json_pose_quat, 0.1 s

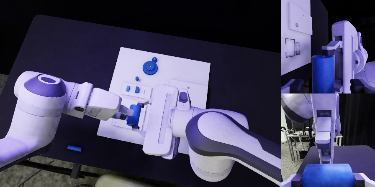R 446 -12 196, -2 95 -31, 100 2 0, 59. L 440 25 206, 0 -95 -31, 0 -31 95, 61. Camera 305 -50 807, 33 7 -94, 22 -98 0
{"right": {"position": [0.446, -0.012, 0.196], "rotation": [0.420, -0.567, -0.576, -0.412], "gripper": 0.059}, "left": {"position": [0.440, 0.025, 0.206], "rotation": [0.586, 0.810, -0.001, 0.000], "gripper": 0.061}}

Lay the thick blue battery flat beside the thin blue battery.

{"right": {"gripper": 0.052}, "left": {"position": [0.446, 0.010, 0.197], "rotation": [0.590, 0.807, 0.008, 0.006]}}
